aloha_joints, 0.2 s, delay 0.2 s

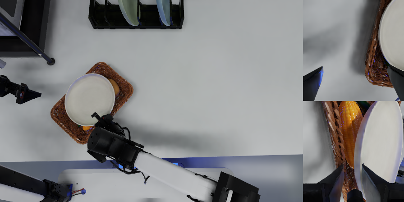R joints 68 112 77 -13 22 -71, 257 140 85, 57 42 -71, 54 46 70, 21. L joints 28 113 100 -85 28 51, 344 390 132, 10 -47 -88, -37 -84 40, 89. Camera 154 -20 767, 24 0 -97, -1 -100 0
[0.486, 1.973, 1.750, -1.477, 0.491, 0.882, 0.99, 1.183, 1.959, 1.338, -0.221, 0.381, -1.246, 0.24]

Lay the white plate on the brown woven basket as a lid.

[0.486, 1.973, 1.750, -1.477, 0.491, 0.882, 1.00, 1.188, 1.941, 1.326, -0.213, 0.350, -1.246, 0.25]
